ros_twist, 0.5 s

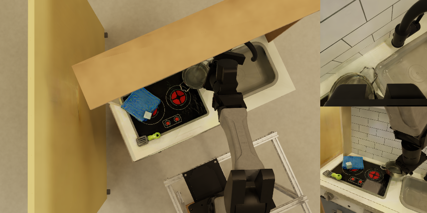R 425 -153 47, 57 -20 -80, -52 -84 -16, 4. Camera 346 70 1032, 5 -2 -100, -40 -92 0

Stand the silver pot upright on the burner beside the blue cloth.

twist: {linear: {x: -0.024, y: 0.042, z: -0.001}, angular: {x: 0.00, y: 0.00, z: 0.00}}
gripper: {position: 0.000}
